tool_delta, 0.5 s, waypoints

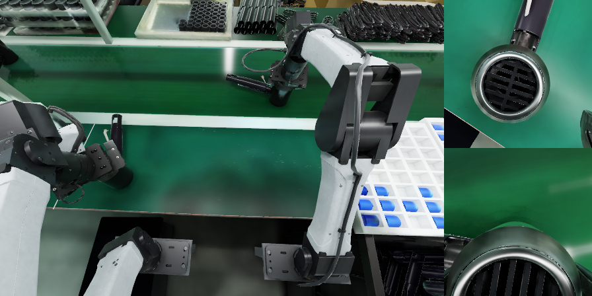R 217 471 503, 11 91 40, 97 -2 -22, 73. L -308 418 160, -23 91 34, 84 1 54, 98. Camera 549, -1 89 46, 100 1 0

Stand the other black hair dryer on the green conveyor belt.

R500501502501499501525 L500500500500500500501
